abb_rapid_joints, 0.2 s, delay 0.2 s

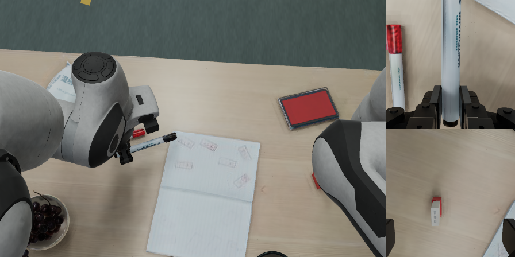R joints 17 -31 -18 -156 -11 125 122, 361 -254 245, 0 0 -100, -37 93 0, 85. L joints -4 4 -6 -153 -1 157 9, 413 182 76, 0 -1 -100, -89 -46 0, 14. Camera 21 -21 1037, 43 6 -90, 13 -99 0
T_ROB_R: MoveAbsJ [16.8,-31.5,-17.9,-155.8,-11.2,125.1,121.6], vmax, fine, tool0;
T_ROB_R: g_MoveTo 84.9;
T_ROB_L: MoveAbsJ [-3.8,4.0,-5.8,-153.0,-0.5,157.3,9.3], vmax, fine, tool0;
T_ROB_L: g_MoveTo 14.1;

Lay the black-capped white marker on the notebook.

T_ROB_R: g_MoveTo 85.0;
T_ROB_L: MoveAbsJ [-7.9,6.4,-8.8,-150.5,2.2,156.9,5.4], vmax, fine, tool0;
T_ROB_L: g_MoveTo 0.0;
